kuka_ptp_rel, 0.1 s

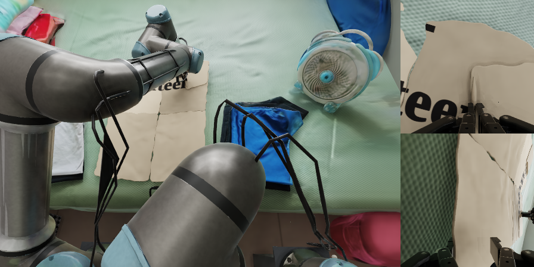R joints 143 -44 140 -226 -132 115, 316 53 40, 82 -3 -57, 56 24 79, 51. L joints 69 -43 77 -128 -101 143, 736 95 44, 0 -21 -98, 27 -94 20, 6. Camera 79 0 814, 45 2 -89, 2 -100 -1

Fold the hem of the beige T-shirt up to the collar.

R: PTP_REL {A1 -0.38, A2 -1.31, A3 0.43, A4 0.95, A5 0.57, A6 2.88}
R: GRIP(44.8)
L: PTP_REL {A1 -0.68, A2 0.35, A3 -0.54, A4 1.00, A5 1.69, A6 -0.64}
L: GRIP(18.3)
